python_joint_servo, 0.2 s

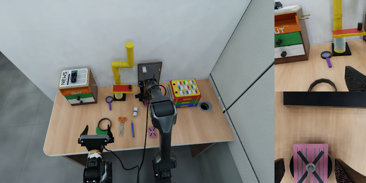R joints 2 114 -75 0 48 3, 401 -120 31, 15 1 -99, 5 -100 0, 69. L joints -1 0 -1 4 20 3, 181 159 160, 97 3 -24, -1 -99 -12, 99. Camera -118 -34 916, 55 -2 -83, -7 -100 -2
right.servo_j([0.034, 1.984, -1.304, -0.005, 0.831, 0.050])
right.gripper.move(0.069)
left.servo_j([-0.020, 0.003, -0.010, 0.066, 0.347, 0.059])
left.gripper.move(0.099)

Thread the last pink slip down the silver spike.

right.servo_j([0.032, 1.923, -1.372, -0.006, 0.957, 0.055])
